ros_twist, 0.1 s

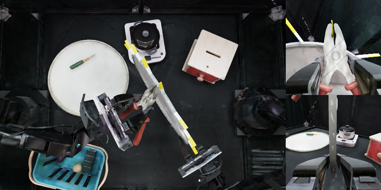R -85 -139 149, 84 52 -15, 53 -85 2, 10. L 21 -2 350, 49 -87 2, -80 -44 41, 34. Camera -2 8 857, 9 -2 -100, -1 -100 1

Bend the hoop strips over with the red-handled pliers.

right_twist: {linear: {x: 0.000, y: 0.000, z: 0.000}, angular: {x: 0.00, y: 0.00, z: 0.00}}
right_gripper: {position: 0.000}
left_twist: {linear: {x: 0.009, y: -0.016, z: -0.005}, angular: {x: 0.00, y: 0.00, z: 0.00}}
left_gripper: {position: 0.000}
